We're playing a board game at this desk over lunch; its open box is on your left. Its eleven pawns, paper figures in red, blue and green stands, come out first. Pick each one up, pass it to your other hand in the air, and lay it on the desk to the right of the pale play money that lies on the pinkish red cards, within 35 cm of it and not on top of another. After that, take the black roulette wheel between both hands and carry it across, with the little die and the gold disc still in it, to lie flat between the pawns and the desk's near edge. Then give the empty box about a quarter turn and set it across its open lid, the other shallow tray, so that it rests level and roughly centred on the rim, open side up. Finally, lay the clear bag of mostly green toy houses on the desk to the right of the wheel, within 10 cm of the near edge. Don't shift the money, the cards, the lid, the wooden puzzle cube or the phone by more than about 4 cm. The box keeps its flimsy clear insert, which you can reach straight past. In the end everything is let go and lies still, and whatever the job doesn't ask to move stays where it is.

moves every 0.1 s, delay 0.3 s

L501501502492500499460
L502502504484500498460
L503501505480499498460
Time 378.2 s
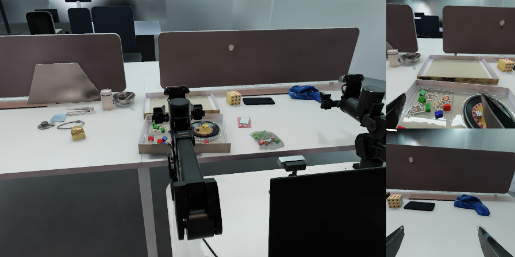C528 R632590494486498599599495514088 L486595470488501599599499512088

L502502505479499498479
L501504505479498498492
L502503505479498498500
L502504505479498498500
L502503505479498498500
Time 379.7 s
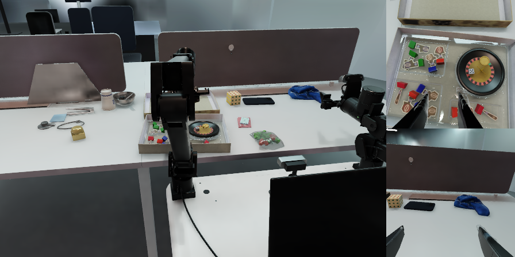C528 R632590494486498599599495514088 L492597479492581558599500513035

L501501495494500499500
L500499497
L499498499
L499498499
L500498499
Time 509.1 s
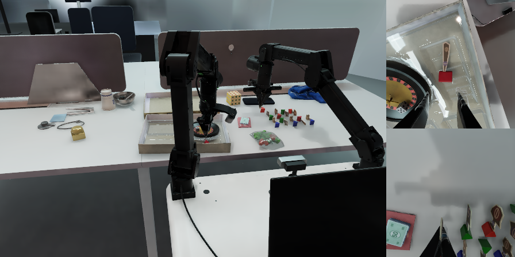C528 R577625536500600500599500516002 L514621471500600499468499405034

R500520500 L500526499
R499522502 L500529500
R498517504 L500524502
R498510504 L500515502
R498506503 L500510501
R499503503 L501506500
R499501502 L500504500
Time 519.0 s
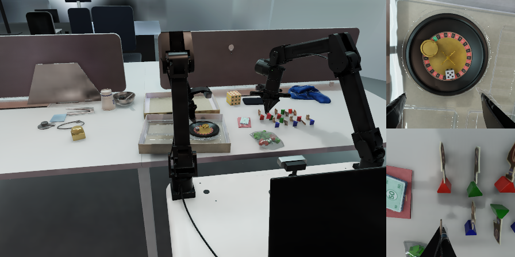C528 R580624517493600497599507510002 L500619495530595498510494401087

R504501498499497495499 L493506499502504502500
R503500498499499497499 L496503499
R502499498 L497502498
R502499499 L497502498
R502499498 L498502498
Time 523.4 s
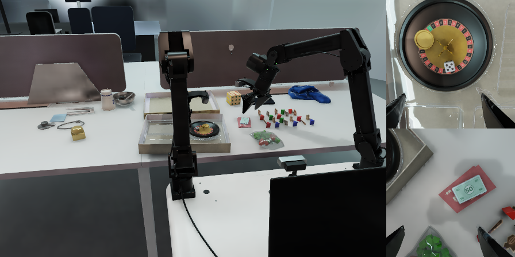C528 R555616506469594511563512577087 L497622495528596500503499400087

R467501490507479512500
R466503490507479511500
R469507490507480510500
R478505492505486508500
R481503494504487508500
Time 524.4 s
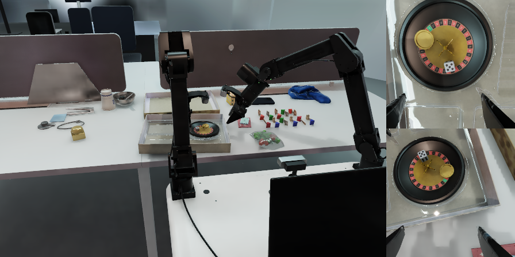C528 R534621499444582504516505599087 L497622495528596500503499400087

R488501495502489506500
R489501496502489506500
R490500497502491505500
R492497499502494505500
R494496499501497504500
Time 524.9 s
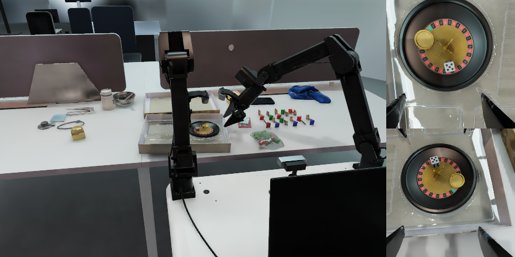C528 R530624497439579499501502600087 L497622495528596500503499400087

R495496499500498503500
R496497498
R496497498
R497497498
R497497499
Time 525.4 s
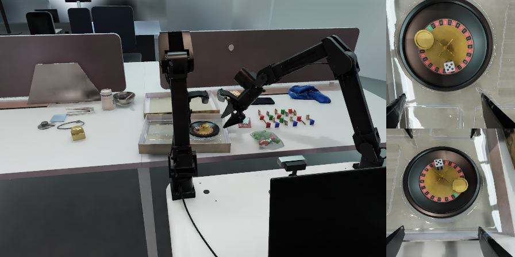C528 R529624498437578499498500600087 L497622495528596500503499400087

R498497499
R498498500
hold
hold
hold
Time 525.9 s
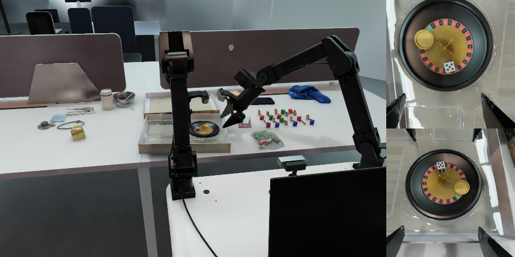C528 R529623497436577497497501600087 L497622495528596500503499400087

hold
R497515499 L499515500
R494529499 L497530499
R495529498 L497528500
R501523499 L498518503
R507525499498502496500 L500513504
R510525499498502494484 L500510503501500500484
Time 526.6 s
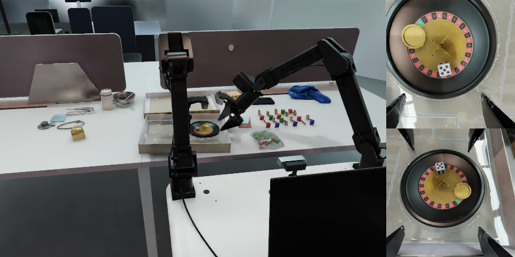C528 R525627497433574498495499600087 L496630494528596498503498400087

R512524499498503493484 L500505502501500500484
R510524499499503492490 L499502502501500500491
R507523500499503491500
R504523501500503494500 L504500500500501497500
R503522502501502496500 L508500500501501495500
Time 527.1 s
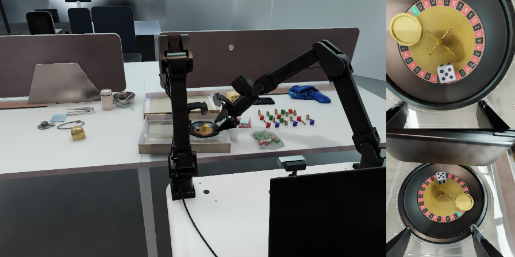C528 R523628497429570496494499600072 L496634494528596500503499400072

R505521501501502496491 L508499500501501495490
R508521501500502495491 L507499500500501495490
R510521501500502493492 L506499501500501496492
R511520503501503493500 L504499501
R512520504501503492500 L503499501
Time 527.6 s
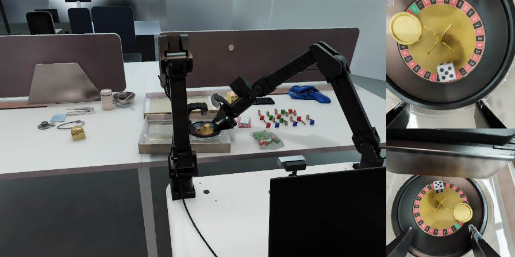C528 R519628497426567496493498600064 L497634494531595500502499400064

R512520504501504492500 L502499501
R512520504501504492500 L502499501
R512520504501504492500
R512514504502504492500 L501495501
R512507504502504492500 L500491500
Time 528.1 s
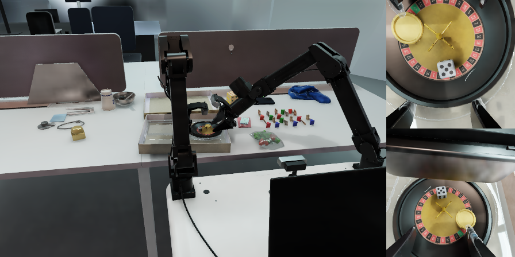C528 R519629496425566495492499600061 L498634494533594499502499400061

R513492505501504491500 L500480500
R512477503500503492500 L500470500
R508467502500502496500 L500466500
R505466502 L500468498
R504479501 L500476497
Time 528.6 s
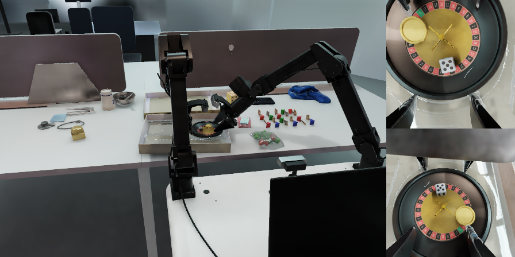C528 R522626497431572497494499600061 L498628495533594500502499400061

R504487500 L500483497
R503493500 L499492498
R503495501 L499496499
R502497502 L499498499
R502498502 L499498500
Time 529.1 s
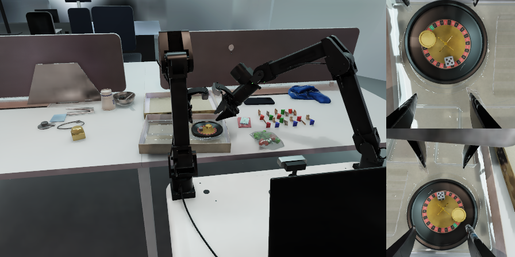C528 R522617497431572497494499600061 L498618495534594499501499400061

R502497502 L499498500
R502497502
R501498501
R501499501
hold
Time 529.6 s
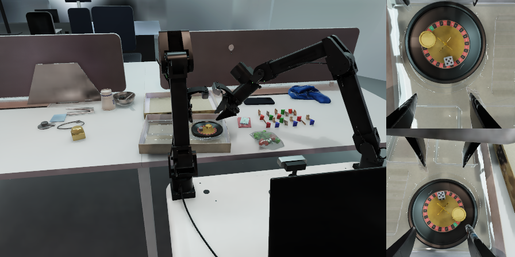C528 R522616497431572498495498600061 L498618495534594499501499400061

hold
R504503500500500491527 L497503500500499495527
R508507500500501483527 L494506500500500489527
R512513498499500479516 L493508500500500486516
R515520495498500480500 L495509500500501487500
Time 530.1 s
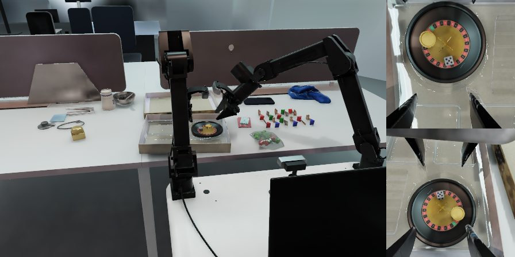C528 R523615498433574499496498600071 L498618495535594500502499400072

R515518496498500483500 L497508500501501489500
R509512497499500489500 L499505500500501492500
R507510498499500489500 L499505500500501492500
R507510498499500487500 L499505501500501491500
R509512497499500484500 L497505501500501489500
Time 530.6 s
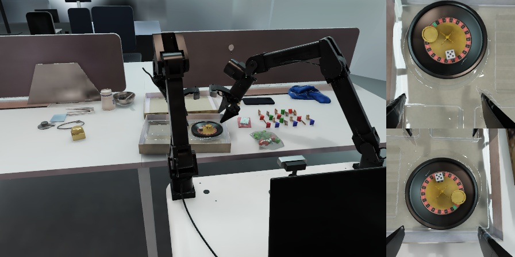C528 R527618497453588499497499600087 L494621495549587501503499400087

R509511497499500488500 L499503501501501492500
R509510497499500485500 L501502500501501489500
R508509498499501481500 L501502500500501486500
R507509496499500484500 L501503499500500489500
R509509494498500490500 L502501499500501495500
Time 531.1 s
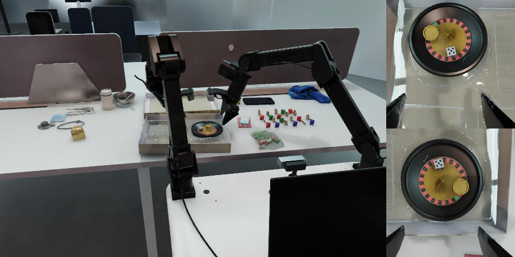C528 R528620498469595500497499600087 L492622495560580501502500400087

R506506498498500496500 L504499500
R503504500 L503500500
R502505500 L502501500
R502505499
R502504499
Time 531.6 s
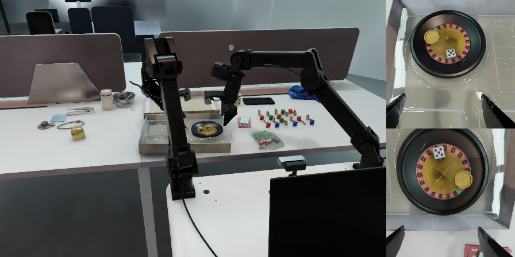C528 R529621497481598500496500600087 L492623495566575501502500400087

R501502500
hold
hold
hold
hold
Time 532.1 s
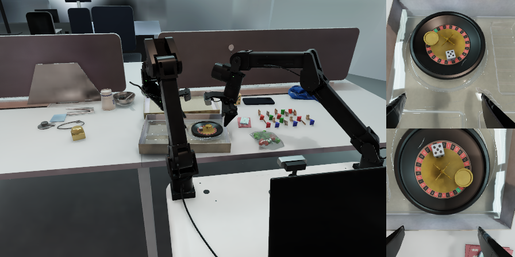C528 R530623497483599499497501600087 L492623495567574501502499400087

hold
R498511499 L500507500
R496522499 L500514500
R494524500 L500520500
R493521500 L500521501
R496518499 L500517501
R498516499 L500514501
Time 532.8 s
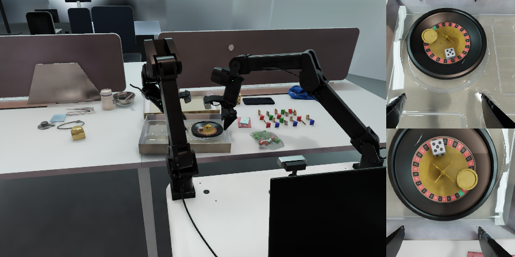C528 R529628497482598498496501600087 L492627495567574500502499400087

R498513500 L500509501
R498511500 L500507501
R497508499500501500486 L500504500501499500484
R496505499500501502486 L499503500500499500484
R494503499500501505489 L503501500500499500491
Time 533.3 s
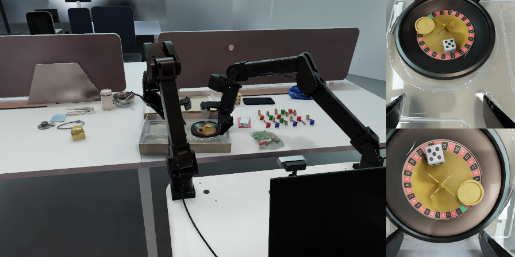C528 R526633497481598499496501600087 L492633495567574501502499400087

R493500499500501506500 L507500501
R487499499500500508500 L509500500500499498500
R482499500500499510500 L508498500500499496500
R484499501501499509491 L505498500500499497490
R484499501501499509491 L505498499499499496490
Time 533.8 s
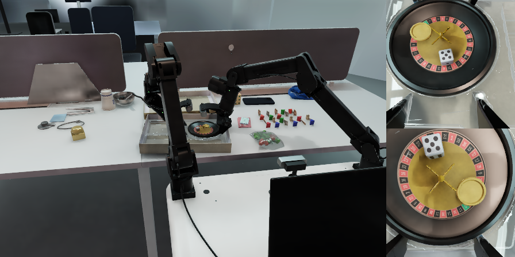C528 R524635497476597500497500600072 L495634495568573500501499400072

R485499500501499507491 L506497498499500496492
R486499500501499506494 L508497497498500496500
R486499500501499506500 L509497497498500496500
R486499499501499506500 L510497497498500496500
R486499499501499506500 L510497497498500496500
